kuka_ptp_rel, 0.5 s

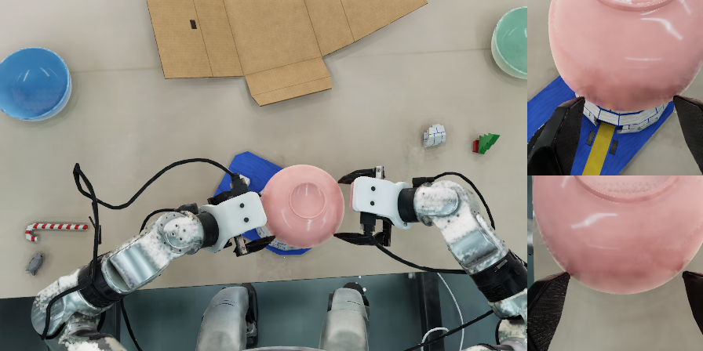R joints -32 -73 27 -15 40 25 59, 249 -118 80, 11 73 -68, 99 -17 -2, 81. L joints -48 54 -30 -35 -56 66 -21, 240 7 90, 21 -73 -65, -96 -27 -1, 64. Camera 140 12 826, 22 -1 -98, -5 -100 0

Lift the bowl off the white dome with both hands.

R: PTP_REL {A1 25.23, A2 -12.11, A3 -13.04, A4 6.85, A5 6.69, A6 -18.14, A7 1.43}
R: GRIP(79.5)
L: PTP_REL {A1 -12.55, A2 -17.63, A3 -10.62, A4 9.92, A5 2.31, A6 3.28, A7 3.84}
